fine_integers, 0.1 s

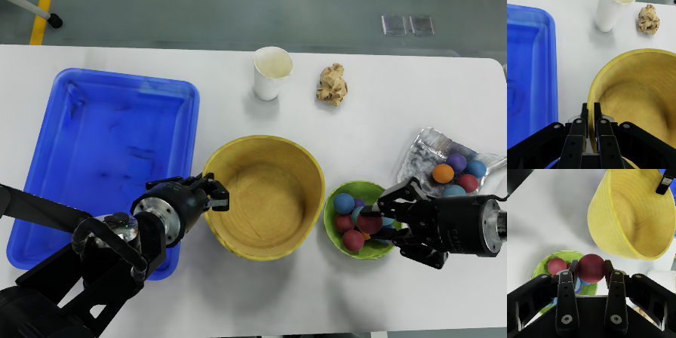R 249 -32 170, 16 54 -83, 75 48 46, 38. L 320 229 142, 54 -31 -78, -17 -95 26, 9. Camera 158 198 714, 30 -8 -95, -1 -100 8
24866,-3229,16975,-12784,-26159,-8830,3832,32049,22863,14217,27079,-1314,8466,875

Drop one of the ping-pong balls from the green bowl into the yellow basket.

27263,2346,19580,-12322,-25465,-9124,3482,32041,22875,14201,27077,-1308,8481,0
